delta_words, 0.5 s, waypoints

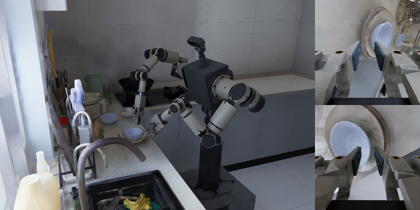R -132 736 1680, -14 94 -31, 38 34 86, 24. L -60 724 1509, -48 70 53, -53 -71 46, 24. Base. Camera 832, 0 34 94, 100 0 0

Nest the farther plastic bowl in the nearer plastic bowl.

R left 1 up 5 away 1 tipaway 0 open 1 L right 0 tipaway 0 open 1 B500500500
